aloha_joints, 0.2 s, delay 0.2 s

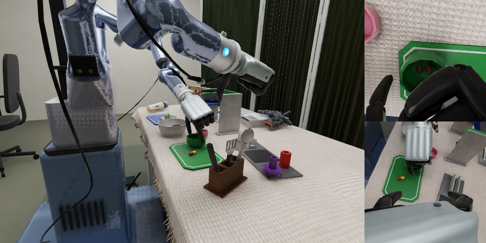R joints 25 -49 0 -90 -98 63 45, 370 -335 217, 2 67 -74, 96 21 21, 78, tips -10 51 133, -10 145 140, -16 85 83, -34 84 78, -53 89 76. L joints -96 -111 -6 -57 82 27 16, 332 -172 44, -10 -1 -99, 13 -99 0, 89, tips 20 43 129, 22 147 137, 23 85 77, 39 86 69, 57 92 62. Camera 102 -782 286, 27 92 -28, 96 -28 0
[-1.670, -1.945, -0.111, -1.003, 1.438, 0.465, 0.277, 0.86, 0.020, 0.043, 0.129, 0.022, 0.147, 0.137, 0.023, 0.085, 0.077, 0.039, 0.086, 0.069, 0.057, 0.092, 0.062, 0.439, -0.848, 0.006, -1.569, -1.716, 1.108, 0.788, 0.75, -0.010, 0.051, 0.133, -0.010, 0.145, 0.140, -0.016, 0.085, 0.083, -0.034, 0.084, 0.078, -0.053, 0.089, 0.076]

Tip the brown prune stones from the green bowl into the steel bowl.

[-1.663, -1.973, -0.095, -0.964, 1.469, 0.484, 0.241, 0.45, 0.020, 0.053, 0.129, 0.023, 0.138, 0.137, 0.023, 0.085, 0.077, 0.039, 0.086, 0.069, 0.057, 0.092, 0.062, 0.439, -0.848, 0.006, -1.569, -1.716, 1.108, 0.788, 0.81, -0.010, 0.052, 0.133, -0.010, 0.144, 0.140, -0.016, 0.085, 0.083, -0.034, 0.084, 0.078, -0.053, 0.089, 0.076]
